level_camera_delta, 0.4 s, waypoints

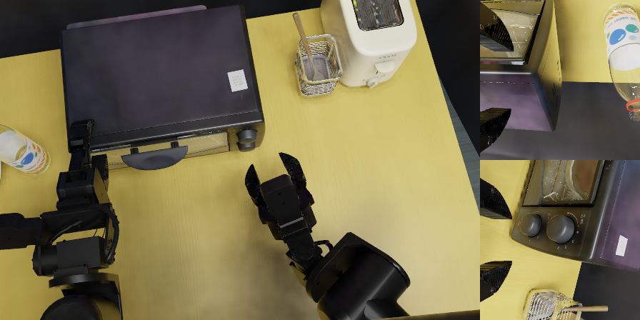R 55 879 208, -21 58 78, 92 -16 36, 52. L -253 778 227, -13 55 83, -8 -84 54, 71. Camera 977, 0 97 24, 100 0 0

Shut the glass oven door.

R497512502500518506502 L499500506500500500499
